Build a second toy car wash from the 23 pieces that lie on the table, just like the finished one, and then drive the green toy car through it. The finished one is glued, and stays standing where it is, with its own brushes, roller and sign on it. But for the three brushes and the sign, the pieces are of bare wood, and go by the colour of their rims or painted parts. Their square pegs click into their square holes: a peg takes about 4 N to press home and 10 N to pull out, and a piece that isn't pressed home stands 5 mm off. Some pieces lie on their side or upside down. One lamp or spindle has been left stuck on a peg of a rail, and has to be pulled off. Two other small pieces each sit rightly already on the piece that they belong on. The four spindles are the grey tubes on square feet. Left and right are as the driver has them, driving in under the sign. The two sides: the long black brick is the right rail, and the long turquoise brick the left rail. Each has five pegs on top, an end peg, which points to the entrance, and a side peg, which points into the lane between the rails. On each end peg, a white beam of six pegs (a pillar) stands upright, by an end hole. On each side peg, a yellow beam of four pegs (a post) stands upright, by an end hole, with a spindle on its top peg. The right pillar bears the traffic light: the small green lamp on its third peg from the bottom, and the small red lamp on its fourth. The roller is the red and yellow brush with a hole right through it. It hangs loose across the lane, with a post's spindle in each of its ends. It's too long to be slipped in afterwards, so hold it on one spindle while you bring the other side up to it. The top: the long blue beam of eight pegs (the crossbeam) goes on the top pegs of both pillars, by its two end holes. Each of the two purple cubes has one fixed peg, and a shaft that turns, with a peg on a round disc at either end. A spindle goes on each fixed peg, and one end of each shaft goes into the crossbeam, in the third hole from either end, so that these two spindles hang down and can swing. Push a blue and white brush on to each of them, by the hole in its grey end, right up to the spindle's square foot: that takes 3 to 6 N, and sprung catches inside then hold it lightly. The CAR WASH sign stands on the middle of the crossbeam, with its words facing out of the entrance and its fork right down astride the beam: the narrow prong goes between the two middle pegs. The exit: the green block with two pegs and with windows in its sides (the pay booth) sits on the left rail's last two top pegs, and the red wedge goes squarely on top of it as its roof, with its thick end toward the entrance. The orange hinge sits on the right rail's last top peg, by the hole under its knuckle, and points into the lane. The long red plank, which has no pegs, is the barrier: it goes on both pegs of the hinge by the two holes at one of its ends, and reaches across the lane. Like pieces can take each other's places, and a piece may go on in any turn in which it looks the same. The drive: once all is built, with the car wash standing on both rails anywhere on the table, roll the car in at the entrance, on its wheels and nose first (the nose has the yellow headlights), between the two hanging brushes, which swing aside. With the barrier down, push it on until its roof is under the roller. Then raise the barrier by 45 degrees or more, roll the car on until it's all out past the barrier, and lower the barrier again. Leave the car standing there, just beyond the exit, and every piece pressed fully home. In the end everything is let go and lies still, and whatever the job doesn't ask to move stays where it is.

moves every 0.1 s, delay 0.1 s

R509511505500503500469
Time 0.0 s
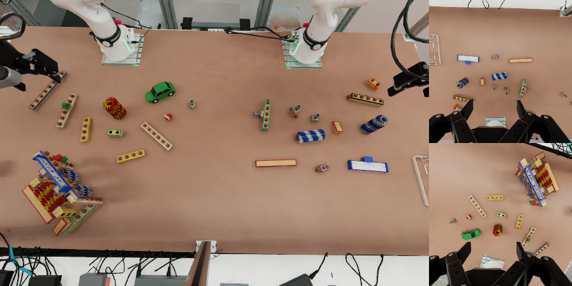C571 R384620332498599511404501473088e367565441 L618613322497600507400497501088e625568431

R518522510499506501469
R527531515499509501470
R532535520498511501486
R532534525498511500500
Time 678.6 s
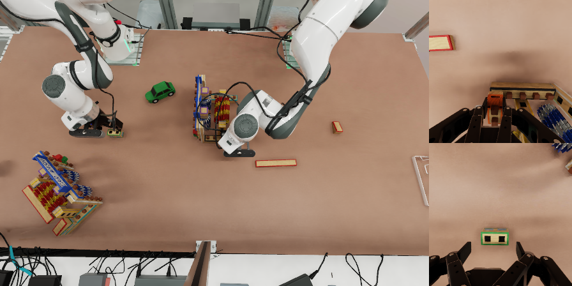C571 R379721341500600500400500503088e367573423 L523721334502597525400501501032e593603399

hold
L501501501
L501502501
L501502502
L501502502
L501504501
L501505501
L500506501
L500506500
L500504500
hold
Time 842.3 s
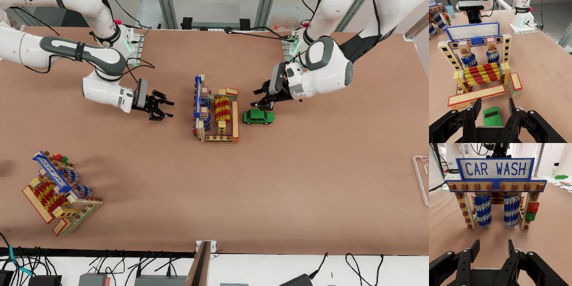C571 R452712363587550499499500400060e309624406 L540694368432571519526500596059e652577422

hold
hold
hold
hold
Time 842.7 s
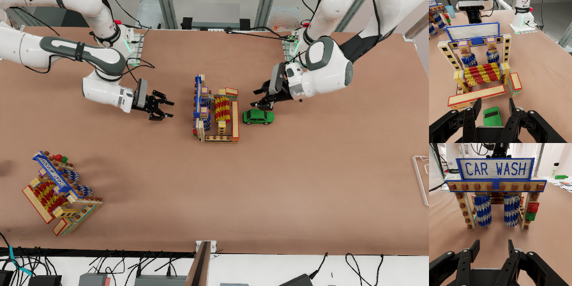C571 R452712363587550499499500400060e309624406 L540694368432571519526500596059e652577422

hold
hold
hold
hold
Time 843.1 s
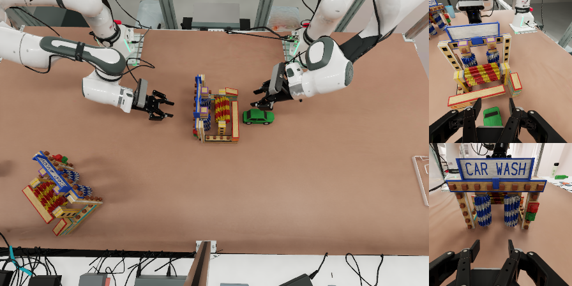C571 R452712363587550499499500400060e309624406 L540694368432571519526500596059e652577422

hold
hold
hold
hold
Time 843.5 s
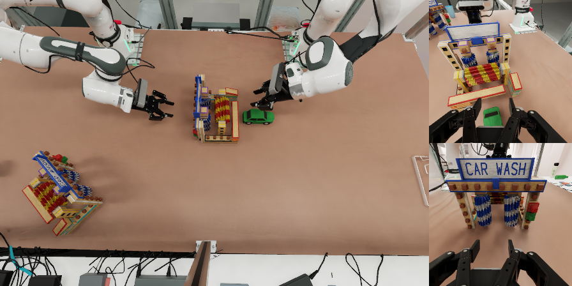C571 R452712363587550499499500400060e309624406 L540694368432571519526500596059e652577422

done
